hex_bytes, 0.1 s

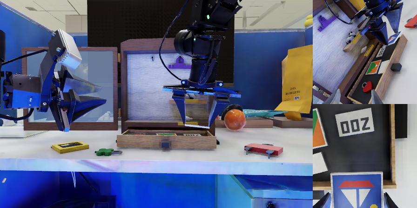R 95 57 468, -5 96 27, 99 9 -13, 53. L -113 -5 387, 79 3 61, 45 65 -62, 31. Camera 124, 0 3 100, 100 0 0

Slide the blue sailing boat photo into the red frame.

7AC8217DD8107C18E9DD684585E8EE7548469BDC71
